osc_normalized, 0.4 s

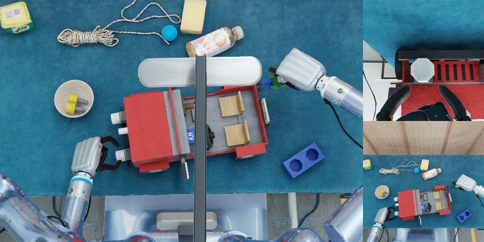R 458 -259 191, -16 32 -93, 54 82 19, 22, tips -30 99 110, -51 116 132, -53 87 95, -55 85 65, -70 83 53. L 270 195 88, 14 -86 -50, 99 16 1, 37, tips 22 98 119, 45 124 139, 38 76 82, 48 75 63, 62 70 51. Camera 49 14 1346, 25 0 -97, 0 -100 0

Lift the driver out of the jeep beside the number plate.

[0.026, -0.156, -0.234, -0.123, 0.055, 0.003, 1.00, 0.000, 0.000, 0.000, 0.000, 0.000, 0.000, 0.000, 0.000, 0.000, 0.000, 0.000, 0.000, 0.000, 0.000, 0.000, 0.000, 0.000, 0.000, 0.000, 0.000, 0.000, 0.10, 0.000, 0.000, 0.000, 0.000, 0.000, 0.000, 0.000, 0.000, 0.000, 0.000, 0.000, 0.000, 0.000, 0.000, 0.000]
